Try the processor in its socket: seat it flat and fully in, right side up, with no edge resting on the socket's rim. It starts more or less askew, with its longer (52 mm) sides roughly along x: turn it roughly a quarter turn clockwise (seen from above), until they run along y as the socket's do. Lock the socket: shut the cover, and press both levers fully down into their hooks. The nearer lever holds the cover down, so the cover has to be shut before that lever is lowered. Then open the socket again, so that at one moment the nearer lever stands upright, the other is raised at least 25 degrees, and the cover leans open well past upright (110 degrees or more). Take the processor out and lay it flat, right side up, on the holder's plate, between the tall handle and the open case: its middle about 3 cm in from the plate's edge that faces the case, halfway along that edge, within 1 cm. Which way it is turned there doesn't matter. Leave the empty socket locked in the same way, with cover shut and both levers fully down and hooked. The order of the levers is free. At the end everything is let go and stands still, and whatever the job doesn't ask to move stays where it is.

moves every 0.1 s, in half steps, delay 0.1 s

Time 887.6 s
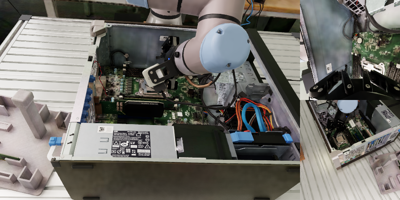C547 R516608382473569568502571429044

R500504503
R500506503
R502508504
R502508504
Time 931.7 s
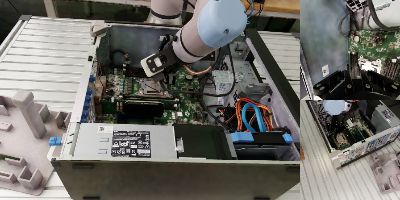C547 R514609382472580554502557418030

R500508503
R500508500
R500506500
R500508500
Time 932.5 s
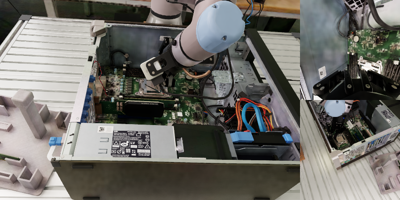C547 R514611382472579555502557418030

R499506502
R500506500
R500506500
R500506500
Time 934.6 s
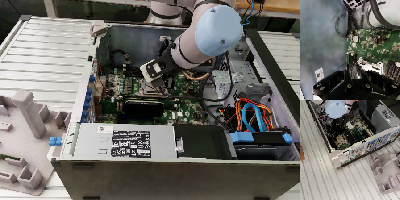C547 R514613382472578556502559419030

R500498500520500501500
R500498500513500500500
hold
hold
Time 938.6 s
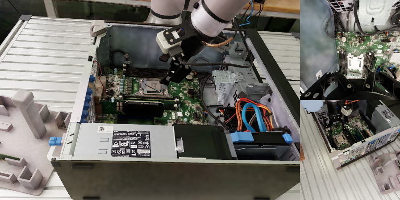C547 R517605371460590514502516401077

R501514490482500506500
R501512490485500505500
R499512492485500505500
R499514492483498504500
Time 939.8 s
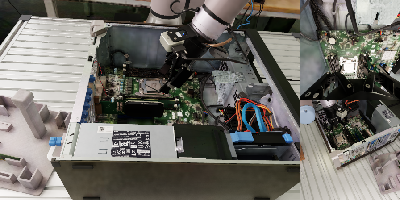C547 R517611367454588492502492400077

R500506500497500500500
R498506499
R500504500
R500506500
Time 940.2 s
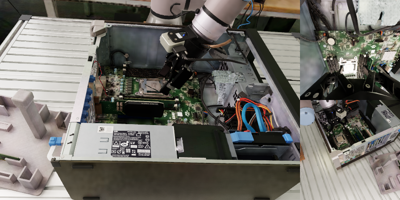C547 R517612366453588490502490401077

R500506500
R500506500
R500506500
R502506501
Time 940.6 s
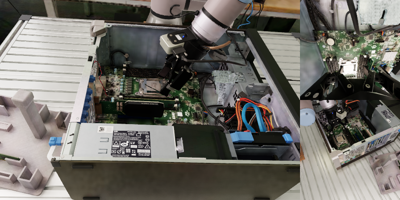C547 R517613366453588490502490401077

R502506501
R502506501
R500506500
R500506500
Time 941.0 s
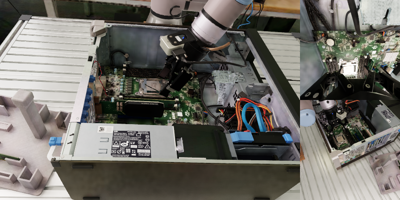C547 R517614366453588490502490401077

hold
hold
hold
hold
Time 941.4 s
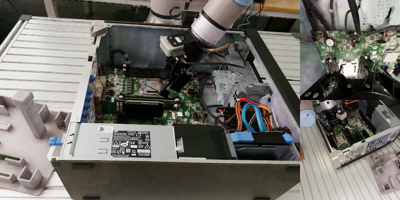C547 R517614366453588490502490401077

hold
R500504500
R500506500
R499506502
R499504502
R499504502
hold
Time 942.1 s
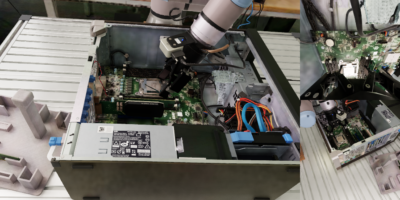C547 R517615367454588490502490401077

hold
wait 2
R500502500
hold
hold
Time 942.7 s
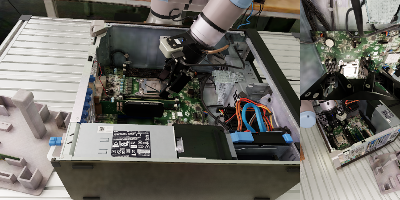C547 R517616367454588490502490401077

hold
hold
hold
R500502500
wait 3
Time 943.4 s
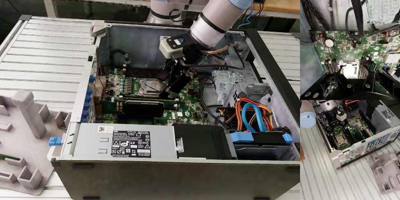C547 R517616366454588490502490401077

hold
hold
R500500503
hold
R500500506
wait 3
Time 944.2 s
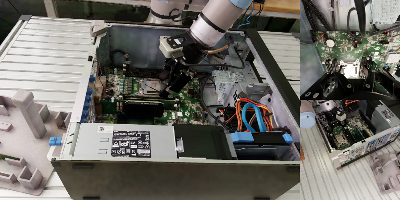C547 R517616367453588490502490401077

hold
R500488500
R500476497
R500474497
R498474499504500498460
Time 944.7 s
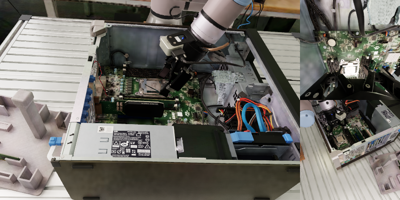C547 R517613367454588490502490400077

R499474504510500498460
R499470510524500494460
R500474516533500492468
R498474517539502489483
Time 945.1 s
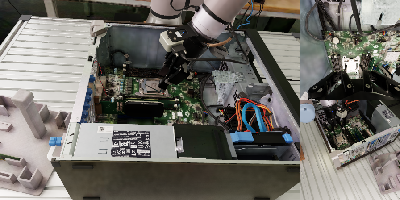C547 R517610369456590499502500400042

R498476517539502489494
R499482520539502489500
R497488521539502489500
R497496521539502491500
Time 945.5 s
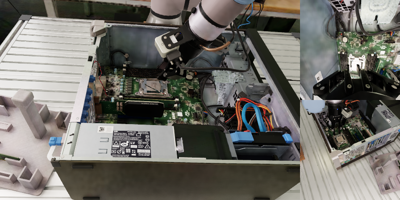C547 R517606373462590523502525403030

R494500519538504493500
R497502513525502495500
R497502510521504497500
R498504511520502496500
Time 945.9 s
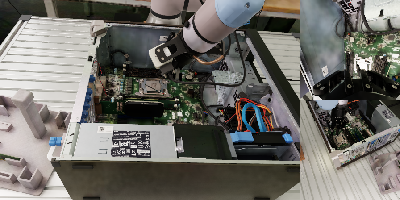C547 R516606377467584542502545411030

R497506510524504497500
R496504507517502496500
R498504506515502497500
R496504507515502497500
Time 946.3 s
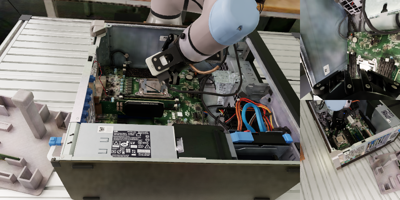C547 R516607379470579553501556417030

R496506507515502497500
R496504505515502497500
R498504506513502498500
R499502502510500498500
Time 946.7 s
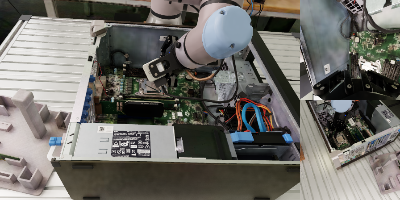C547 R515608381472574561502563423030

R499504502
R498504499
R498506499502500501500
R497506500
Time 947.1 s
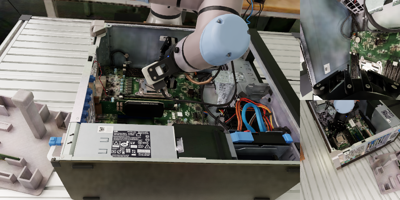C547 R515608381472573563502566425030

R497506500503500500500
R498504499
R500506500
R500506497
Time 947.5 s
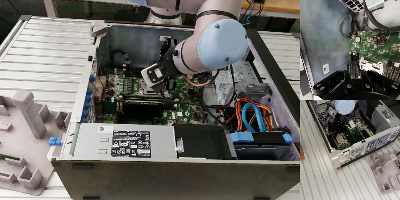C547 R515609382472572564502567426030

R500506497
R498506499
R500506500
R500506500
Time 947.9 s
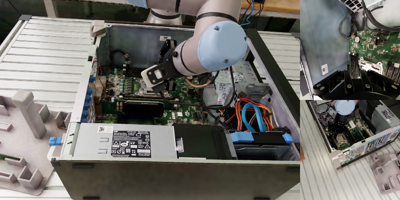C547 R515610382472572564502567426030

R500506500
R500504497
hold
hold
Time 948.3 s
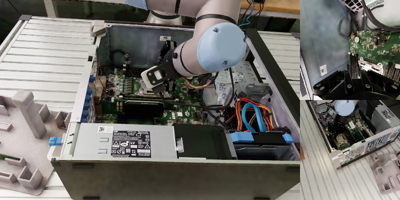C547 R515611382472572564502567426030

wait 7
R500502500
R500502497
R500504497
hold
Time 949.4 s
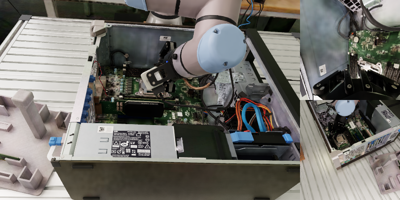C547 R515611381472572564502567426030

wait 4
R500502503
R500504503
R500504503
R500504503
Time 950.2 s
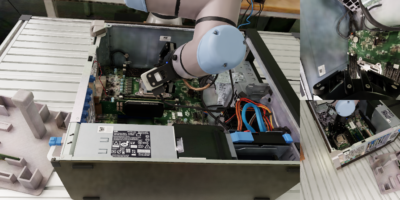C547 R515612381472572564502567426030

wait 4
R500500503
R499500504
hold
hold
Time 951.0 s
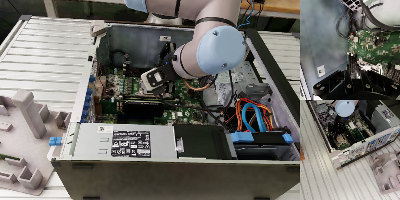C547 R515612382472572564502567426030

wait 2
R503494500
R503490500
R506490500
R505494497
R505498497
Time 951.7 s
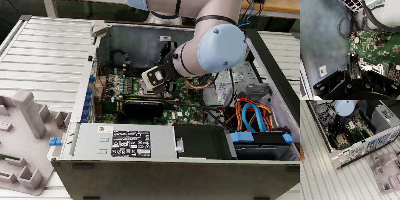C547 R516611382472572564502567426030

R505498497
R506498500
R506498500
R504498498
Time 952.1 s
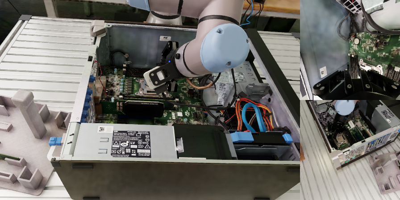C547 R517611382472572564502567426030

R504498498
R504498498
R506500500
R504500498
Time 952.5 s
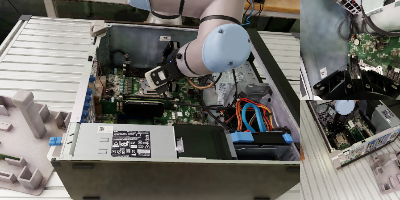C547 R517611382472572564502567426030

R501502498
R501504498
hold
hold
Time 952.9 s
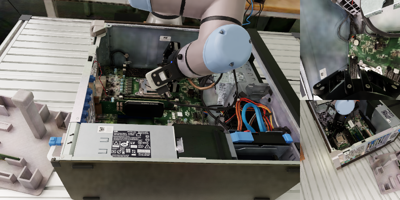C547 R518612382472572564502567426030

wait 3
R498492499
R500486497
R504486493494504498478
R508494488487506494478
R509500489485506493478
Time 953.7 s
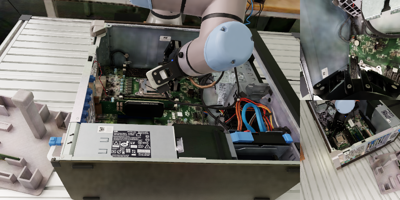C547 R518610381474573563502566425023

R509502492487504494492
R508502494488504495500
R507502492487504494500
R505502494490504494500
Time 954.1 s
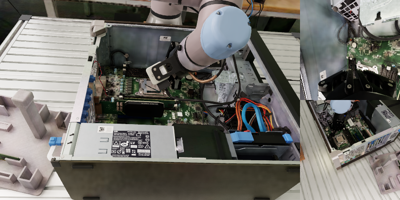C547 R520611380479579557502559419008

R505502494491502495500
R505502494493502496500
R504502495493502496500
R503502497490504497500
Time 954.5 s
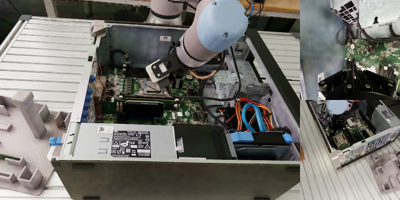C547 R521611379482583553503554416008

R501502498487504494500
R503504497482504493500
R503504497484504491500
R501502498488502495500
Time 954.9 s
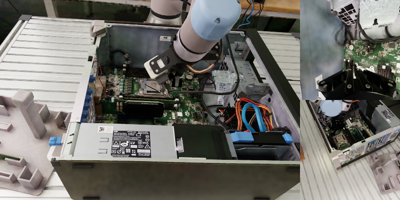C547 R522612378487587547502547412008

R498502499488502495500
R498502499485502493500
R500504500479504490500
R500502500484504491500
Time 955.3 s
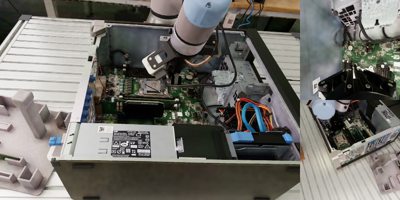C547 R522613378491592539503539408008

R499502502485504493500
R497502500485502493500
R497504500481502491500
R498504499482502493500
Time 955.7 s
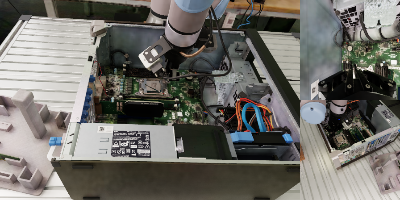C547 R522614379497595530503530405008

R498502499490502497500
hold
hold
hold
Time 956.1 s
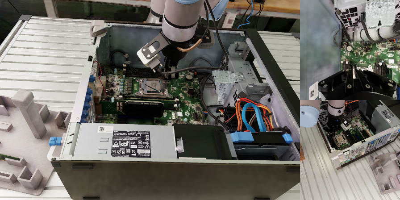C547 R522614379499597524503524403008

R498500499
R498502499
R498504499
R499506502
R499506502
R499504502
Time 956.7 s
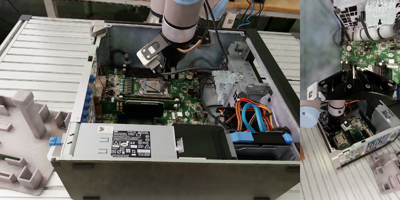C547 R522615378499597524503524403008

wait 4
R500502500
hold
hold
hold
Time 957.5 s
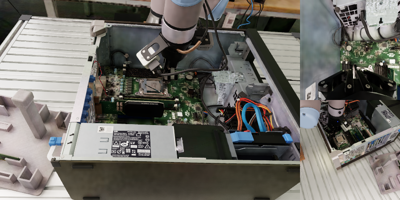C547 R522615379499597524503524403008

hold
hold
R500502500
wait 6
R500502500
hold
hold
R500500500
R500500500
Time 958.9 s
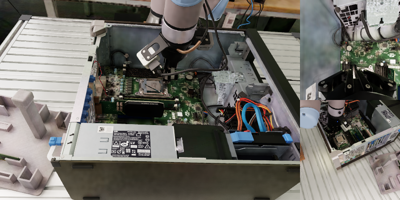C547 R522615379499597524503524403008

hold
R502488501
R500490500
R500490500
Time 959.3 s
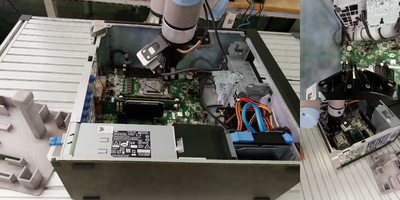C547 R522615379499597524503524403008

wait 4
R500502497
R498502496
R500504494
R498502496
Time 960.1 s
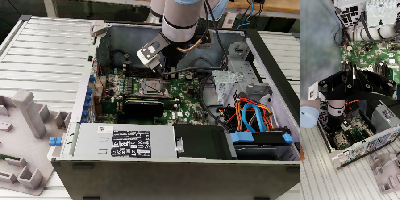C547 R522614379499597524503524403008

R500504497
R500504497
R498506499
R500506500
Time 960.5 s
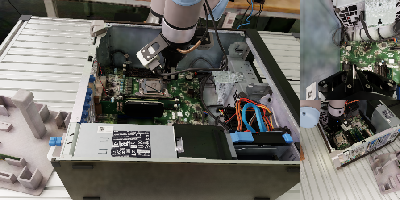C547 R522615378499597524503524403008

R500504500
hold
hold
hold
hold
R500500503
R500500503
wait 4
R500500503
R500500506
R499500504
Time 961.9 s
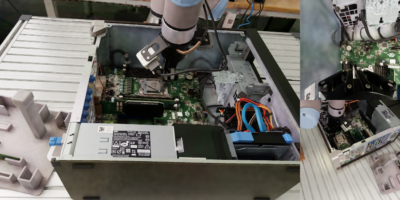C547 R522615379499597524503524403008

R500502503
hold
hold
R500502503
R500502503
R502502504
R502502504
R500502503
R500502503
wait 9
R500502506
R500502506
R500502506
R502502504
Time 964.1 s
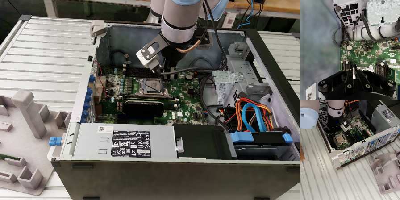C547 R522615379499597523503523403009

R502502504
R502502504
R502502504
R502502504
R502502504
R502502504
R502502504
R502502504
R502502504
R502502504
R502502504
R500502506
R502502507
R502502507
R502502504
R502502504
R502502504
R502502504
R502502504
R502502504
R502502504
R502502504
R502502504
R502502504
R502502504
R502502504
R502502507
R502502507
R502502507
R500504506
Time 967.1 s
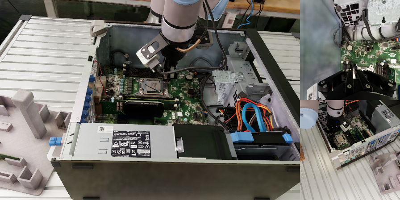C547 R522615379499597523503523403008

R500504506
R500502506
R500502506
R502504504
R502504504
R502504504
R502504504
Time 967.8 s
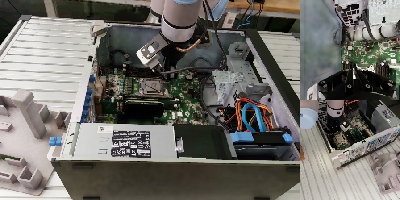C547 R522615380499597523502523403008

R500504500
R502498504
hold
R500500500
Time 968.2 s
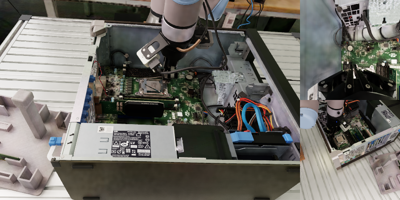C547 R522615380499597524503524403008

R500500500
hold
R500496503
hold
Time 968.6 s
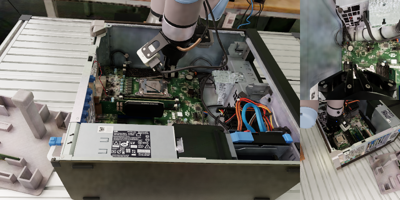C547 R522615380499597524503524403008

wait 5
R501494498
R501490498
R501484496
R503484497
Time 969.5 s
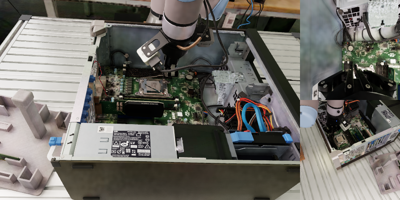C547 R522613380499597524502524403008

R504480495
R505480497
R504486495
R501494496
